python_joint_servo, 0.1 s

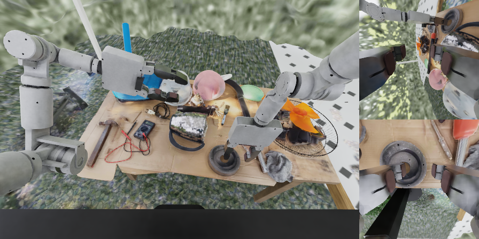R joints 37 96 88 102 12 25 0, 384 -276 754, 0 -1 -100, -16 -99 1, 86. L joints -129 -92 100 -101 -73 96 128, 530 -4 1052, 0 -94 -34, 0 34 -94, 83. Torso joints 241. Base. Head 0 52. Camera 62 -2 1461, 62 0 -79, 0 -100 0
right.servo_j([0.641, 1.684, 1.538, 1.785, 0.218, 0.432, 0.000])
right.gripper.move(0.086)
left.servo_j([-2.248, -1.599, 1.750, -1.765, -1.282, 1.672, 2.227])
left.gripper.move(0.083)
torso.move(0.241)
base.move(0.000, 0.000, 0.000)
head.move(0.000, 0.910)

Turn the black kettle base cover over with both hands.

right.servo_j([0.630, 1.671, 1.552, 1.784, 0.172, 0.424, 0.039])
left.gripper.move(0.080)
